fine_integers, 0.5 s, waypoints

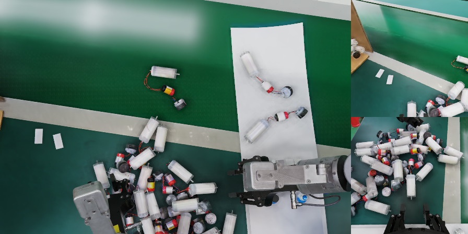R 301 -106 61, 10 71 -70, 99 -13 0, 33. L 340 139 60, 76 13 -64, 17 -99 0, 35. Camera 271 16 955, 19 -3 -98, -18 -98 0
30063,-10556,6067,-18851,-16492,-7969,3283,34040,13947,5952,-27700,-2387,-13013,3542

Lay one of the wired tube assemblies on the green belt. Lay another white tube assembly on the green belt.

29608,-10876,5841,-18818,-16558,-7844,3332,33847,13951,5762,-27755,-2496,-12908,3642
